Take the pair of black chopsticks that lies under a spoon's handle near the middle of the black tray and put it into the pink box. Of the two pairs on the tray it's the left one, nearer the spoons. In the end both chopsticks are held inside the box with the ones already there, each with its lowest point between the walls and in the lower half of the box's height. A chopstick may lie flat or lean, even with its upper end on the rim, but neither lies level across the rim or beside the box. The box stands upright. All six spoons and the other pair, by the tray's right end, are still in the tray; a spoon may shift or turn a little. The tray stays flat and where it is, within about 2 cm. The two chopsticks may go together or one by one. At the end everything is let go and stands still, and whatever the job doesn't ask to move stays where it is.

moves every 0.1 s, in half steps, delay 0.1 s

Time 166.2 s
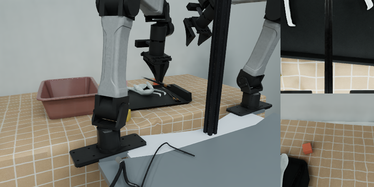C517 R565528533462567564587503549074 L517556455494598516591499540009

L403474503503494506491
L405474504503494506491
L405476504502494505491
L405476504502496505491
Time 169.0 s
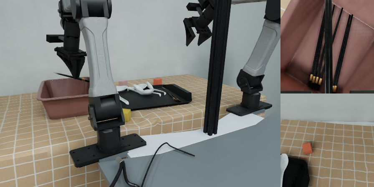C517 R565528533462567564587503549074 L437553463481597512565503576009

L483504518507506499491
L490504515504506500491
L493502512503506499491
L495502509501506498491
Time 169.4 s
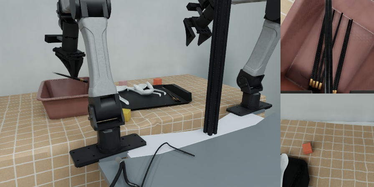C517 R565528533462567564587503549074 L435553464480597514565502576009

L495502509501506498491
L495502509501506498491
L496500507
L496494507
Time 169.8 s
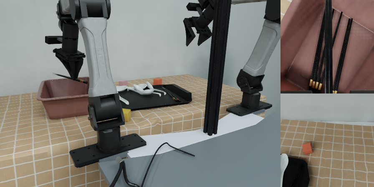C517 R565528533462567564587503549074 L435554464481597513566503575009

L496492507
L496492507
L498492508
L496492507
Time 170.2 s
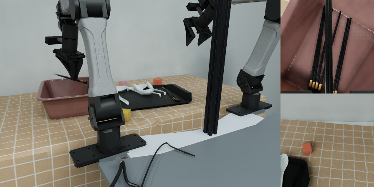C517 R565528533462567564587503549074 L435554465482597514567502574009

L498496504
hold
hold
hold
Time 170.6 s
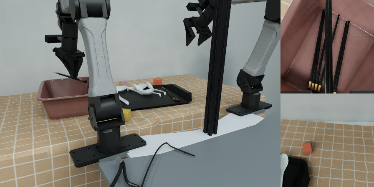C517 R565528533462567564587503549074 L434553466481597516567501574009

L501530498
L501558498497500496491
L502586496496500495491
L505598491492500494491
L503574495496500495491
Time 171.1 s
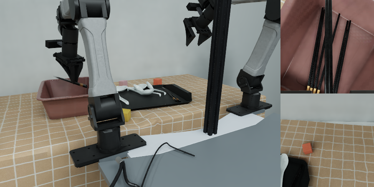C517 R565528533462567564587503549074 L434560466482597515567501575009

L501564498
L500556500
L502560496
L504552493496500498491
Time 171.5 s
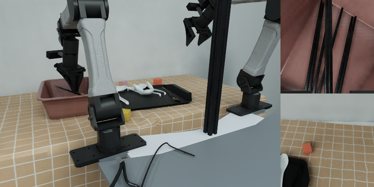C517 R565528533462567564587503549074 L434569466483597515566501575009

L504546493
L504540493
L507538488
L507538486
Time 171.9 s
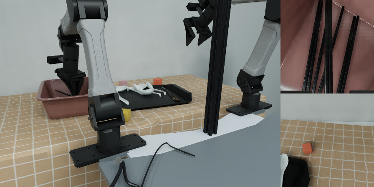C517 R565528533462567564587503549074 L434574467482597515566500575009

L507538486
L507536486
L508534484
L508532484495500497491
